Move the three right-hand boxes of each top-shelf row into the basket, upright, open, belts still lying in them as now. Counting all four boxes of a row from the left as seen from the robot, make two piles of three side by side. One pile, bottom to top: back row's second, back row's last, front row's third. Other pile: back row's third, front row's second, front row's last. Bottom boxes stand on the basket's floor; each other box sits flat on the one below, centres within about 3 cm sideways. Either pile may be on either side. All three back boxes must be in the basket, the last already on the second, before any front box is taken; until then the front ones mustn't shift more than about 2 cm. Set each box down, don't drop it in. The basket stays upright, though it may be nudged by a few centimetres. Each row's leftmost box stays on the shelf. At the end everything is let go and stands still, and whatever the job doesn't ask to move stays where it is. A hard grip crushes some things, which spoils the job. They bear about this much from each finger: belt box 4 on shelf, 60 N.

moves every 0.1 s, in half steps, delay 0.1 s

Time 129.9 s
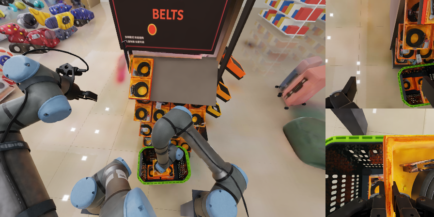C550 R518814336508593465400506493011 L409620366504588548599502490088

R448608547504502504490
R441628552
R441646550504502504490
R442660548
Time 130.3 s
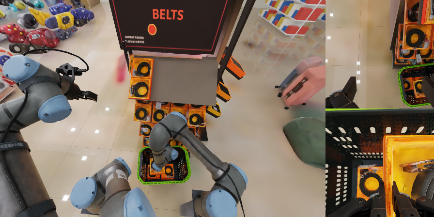C550 R507838346506594467400505494011 L409620366504588548599502490088

R450670539504502504490
R455672533
R464670522504502504490
R473662515504502504490
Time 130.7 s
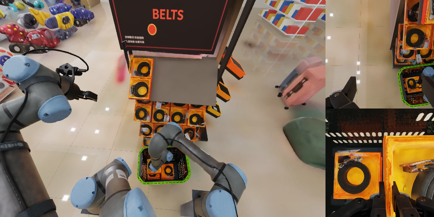C550 R499869352504595469400503495011 L409620366504588548599502490088

R484650506504502504490
R490634499
R497614494502502502490
R501592492
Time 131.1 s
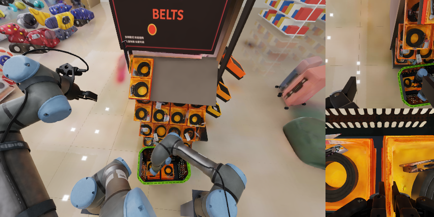C550 R497894353503596472400501496011 L409620366504588548599502490088

R503568492502502502490
R501540494
R500518496
hold
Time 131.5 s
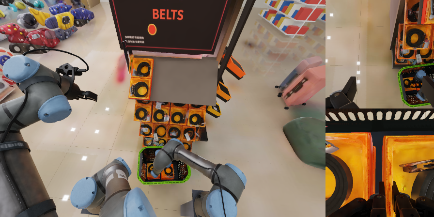C550 R498903351502596472400501496011 L409620366504588548599502490088

hold
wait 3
R498502500
R500504500
R500506500
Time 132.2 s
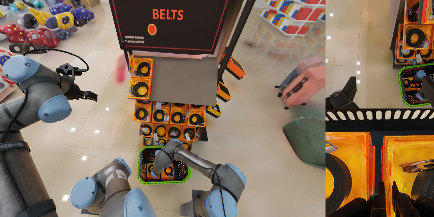C550 R497904351502596473400501496011 L409620366504588548599502490088

R502506500
R500506500
R500506500
R500506500
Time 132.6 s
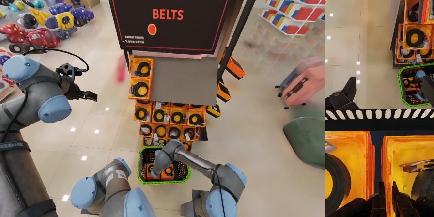C550 R497905351502596473400501496011 L409620366504588548599502490088

R500506500
R500506500
R500506500
R500506500
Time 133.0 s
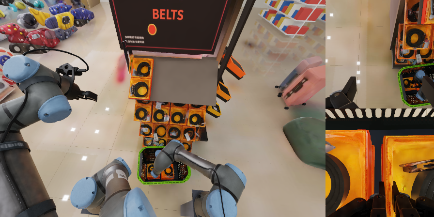C550 R497906351502596473400501496011 L409620366504588548599502490088

R502506500
R500506500
R502506500
R500506500
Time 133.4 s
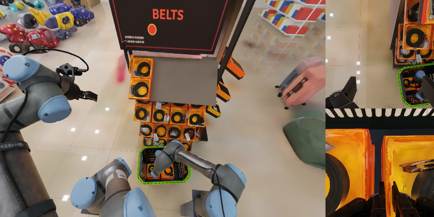C550 R497907351502596473400501496011 L409620366504588548599502490088

hold
hold
hold
hold
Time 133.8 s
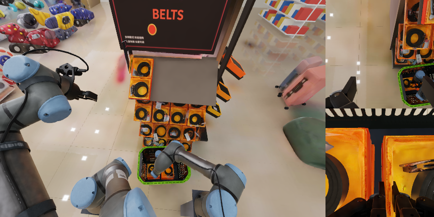C550 R497908351502596472400501496011 L409620366504588548599502490088

hold
R500502500
R500504500
R500506500
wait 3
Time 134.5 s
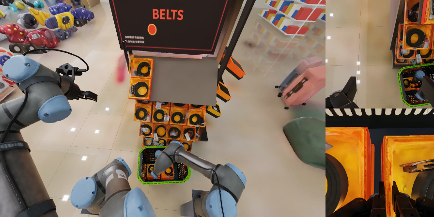C550 R497908351502596473400501496011 L409620366504588548599502490088

hold
hold
R502498500500500500514
R502498500500500500514
R500496500500500500514
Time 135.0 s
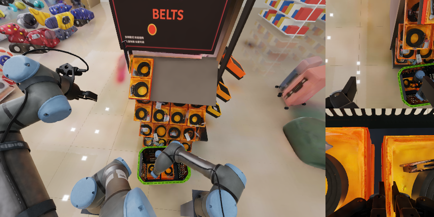C550 R498908351502596472400501496018 L409620366504588548599502490088

R496494504502500502505
R496494504
R498492502
R498484502
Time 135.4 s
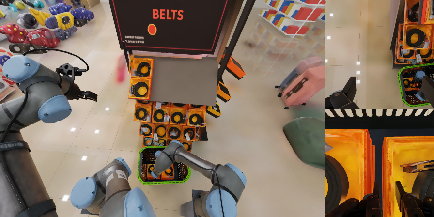C550 R498908351501596473400500497024 L409620366504588548599502490088

R498476502
R498456504
R496440504
R498408504
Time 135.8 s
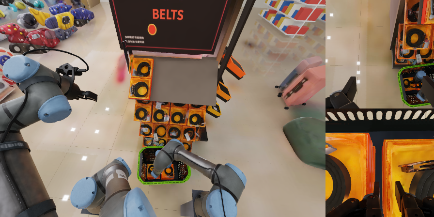C550 R498901351501596473400500497024 L409620366504588548599502490088

R498390502
R498376502
R496376504
R496376504
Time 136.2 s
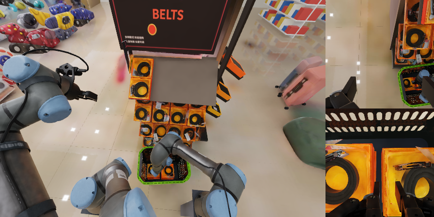C550 R498881351501596473400500497024 L409620366504588548599502490088

R498376504
R498376504
R499374506
R499420506
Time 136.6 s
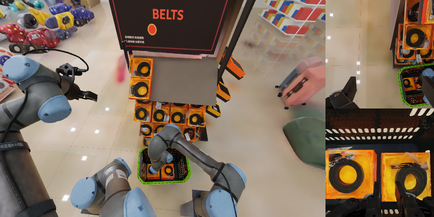C550 R497861351501596473400500497024 L409620366504588548599502490088

R498464504
R500500502
hold
hold
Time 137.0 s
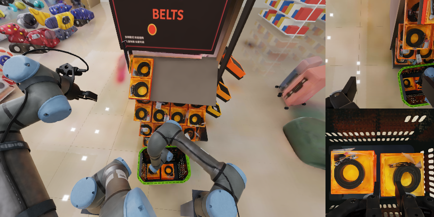C550 R497854352501596473400500497024 L409620366504588548599502490088

hold
R502456502500500500540
R500410504500500500540
R499374506500500500540
R497376506500500500540
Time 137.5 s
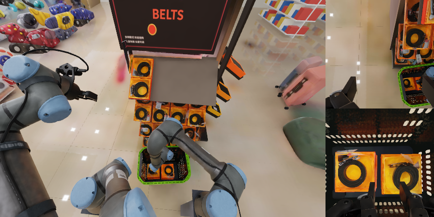C550 R497841352501596473400500497048 L409620366504588548599502490088

R499376506500500500540
R499376508500500500529
R499376508500500500517
R499376508500500500505
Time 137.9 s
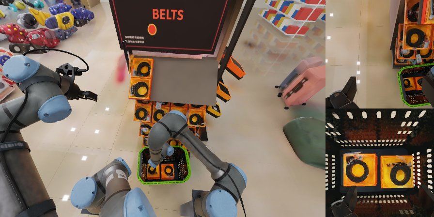C550 R497819353501596473400500497088 L409620366504588548599502490088

R499388506
R499398506
R498426504
R498442504
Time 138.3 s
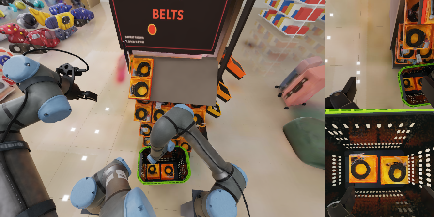C550 R497802354501596473400500497088 L409620366504588548599502490088

R500470502
R500486502
hold
hold
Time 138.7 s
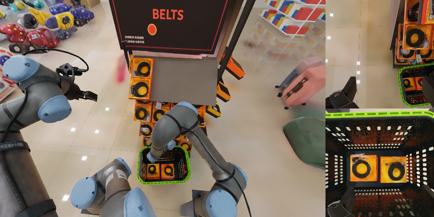C550 R497797354501596473400500497088 L409620366504588548599502490088

hold
hold
hold
hold
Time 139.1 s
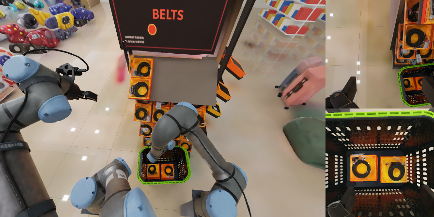C550 R497797354501596473400500497088 L409620366504588548599502490088

hold
hold
hold
hold
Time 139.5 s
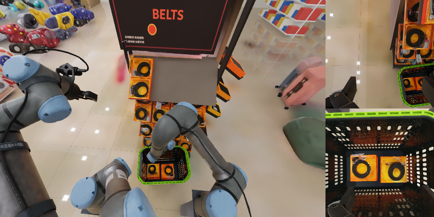C550 R497797354501596473400500497088 L409620366504588548599502490088

hold
hold
hold
hold
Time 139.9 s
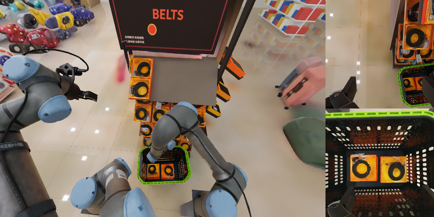C550 R497797354501596473400500497088 L409620366504588548599502490088

done
